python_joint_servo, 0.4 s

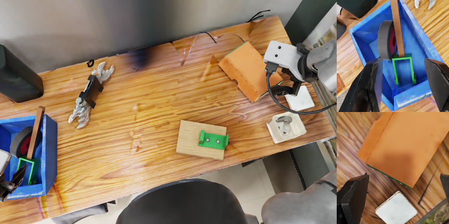R joints -53 -85 53 17 36 29 55, 302 -324 80, 30 16 -94, 76 -63 13, 79. L joints -90 126 -97 -19 -60 20 -30, 247 305 128, 61 -20 -77, -58 -78 -25, 46. Camera 87 15 698, 30 -8 -95, -27 -96 0
right.servo_j([-0.922, -1.478, 0.923, 0.304, 0.622, 0.501, 0.957])
right.gripper.move(0.079)
left.servo_j([-1.578, 2.200, -1.692, -0.335, -1.043, 0.349, -0.524])
left.gripper.move(0.046)

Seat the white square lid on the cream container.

right.servo_j([-1.009, -1.436, 1.017, 0.431, 0.364, 0.327, 1.127])
right.gripper.move(0.080)
